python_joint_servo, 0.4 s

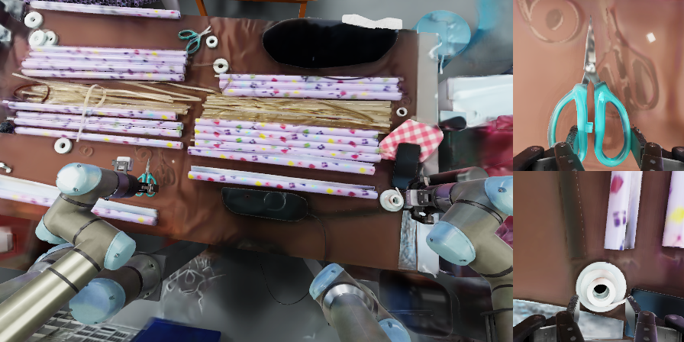R joints 52 -96 133 -127 -91 48, 370 -508 86, 0 1 -100, 100 8 0, 53. L joints 66 -103 146 -133 -90 154, 319 391 47, 0 0 -100, 5 -100 0, 56. Camera 309 -55 820, 15 7 -99, 11 -99 -5
right.servo_j([0.904, -1.671, 2.314, -2.210, -1.580, 0.832])
right.gripper.move(0.053)
left.servo_j([1.155, -1.796, 2.546, -2.323, -1.571, 2.685])
left.gripper.move(0.056)

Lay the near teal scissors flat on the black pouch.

right.gripper.move(0.052)
left.servo_j([1.154, -1.827, 2.529, -2.278, -1.571, 2.684])
left.gripper.move(0.016)
